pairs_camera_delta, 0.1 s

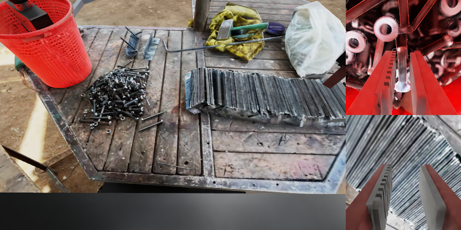R 381 -83 388, -1 54 84, -83 47 -31, 20. L -376 -192 553, 0 52 85, -76 -55 34, 10. Base. Head 0 57. Camera 417, 1 -55 -84

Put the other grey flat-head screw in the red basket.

R: position x=+0 y=+0 z=+0 grip=-2 | L: rotation rx=-0.1 ry=+0.0 rz=+0.0 grip=+13 | base forward=+0 left=+0 turn_left=+0.0 | head pan=+0.0 tilt=-0.1
